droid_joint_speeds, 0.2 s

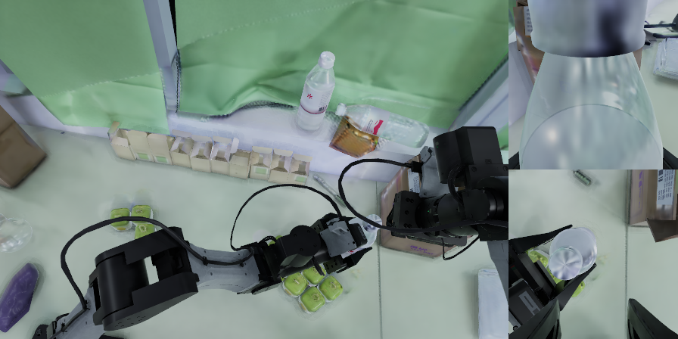R joints 12 83 100 -89 0 13, 272 -252 282, 29 6 -96, -1 -100 -6, 45. L joints -61 126 72 45 -2 5, 297 -219 137, 50 -85 -15, -86 -50 -9, 64. Camera 11 -3 814, 51 3 -86, 15 -99 5

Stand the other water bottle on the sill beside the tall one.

[-0.47, -0.98, -0.48, 0.24, -0.06, -0.55, 0.49, 0.07, -0.63, 0.27, -0.85, -0.03, -0.16, 0.76]
